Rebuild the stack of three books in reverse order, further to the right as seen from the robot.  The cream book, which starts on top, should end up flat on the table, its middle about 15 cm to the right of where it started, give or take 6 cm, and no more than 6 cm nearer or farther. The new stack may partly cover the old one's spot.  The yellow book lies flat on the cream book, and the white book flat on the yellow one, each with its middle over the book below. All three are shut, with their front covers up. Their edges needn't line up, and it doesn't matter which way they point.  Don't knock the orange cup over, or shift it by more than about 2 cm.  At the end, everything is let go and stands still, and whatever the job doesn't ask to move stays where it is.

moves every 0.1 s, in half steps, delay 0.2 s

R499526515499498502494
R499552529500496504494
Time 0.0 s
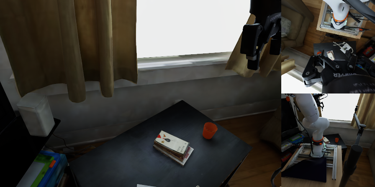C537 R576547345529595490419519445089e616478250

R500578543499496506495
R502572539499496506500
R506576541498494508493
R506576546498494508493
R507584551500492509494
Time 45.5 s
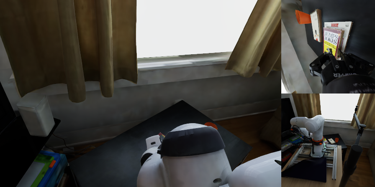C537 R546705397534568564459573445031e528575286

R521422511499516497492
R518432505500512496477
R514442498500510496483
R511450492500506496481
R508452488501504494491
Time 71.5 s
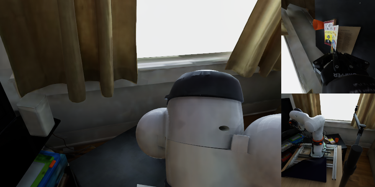C537 R558682403540568562456573448003e525554294

R551504528499514502498
R555504533500514500498
R553504537500512500498
R547504531500510500498
R548506534500508500498
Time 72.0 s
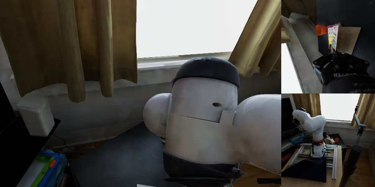C537 R569682410545568558451573452003e527554305

R544508532
R541510530
R534510526
R524510519500500500498
R514512516
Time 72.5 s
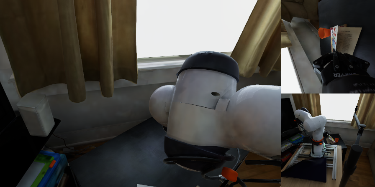C537 R578682416549568555449573455003e530555312

R511512514
R509514514
R511514513
R511516513
R511514514
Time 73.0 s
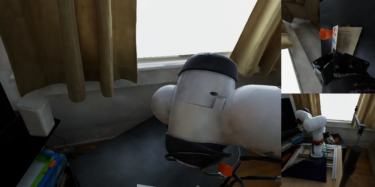C537 R582683418550567554449574456003e531557315

R505512512
R501510507
R495508504499498506498
R494508503499498506498
R494506503499498506498
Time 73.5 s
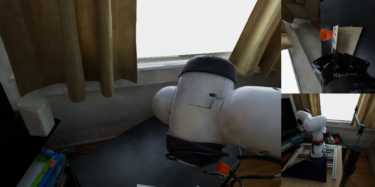C537 R584685420551567554449574456003e532558317

R493506501499498506498
R493506501
R493506501
R496504500
R496502500
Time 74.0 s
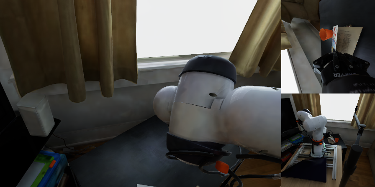C537 R584685420549568554448573455003e532559317

hold
hold
hold
R501502498500500500515
R501502498500500500515
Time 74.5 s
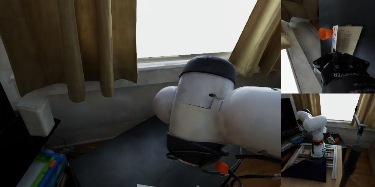C537 R583685420548569554448572455003e532559317

R495516493501500498522
R489530487501500498512
R480550478501502498511
R474566471503502499505
R467566463
